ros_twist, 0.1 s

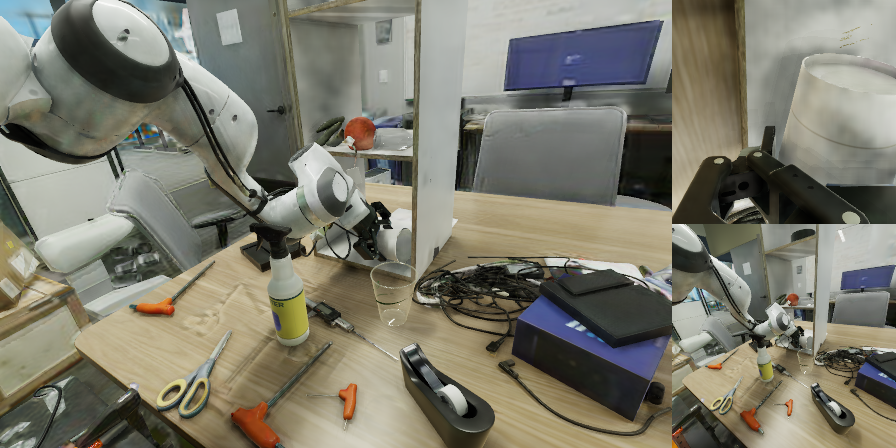R 811 6 61, 48 -31 -82, 87 7 49, 77. Camera 125 -341 486, 73 54 -42, 56 -82 -8

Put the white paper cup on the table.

twist: {linear: {x: 0.000, y: 0.000, z: 0.000}, angular: {x: 0.00, y: 0.00, z: 0.00}}
gripper: {position: 0.077}
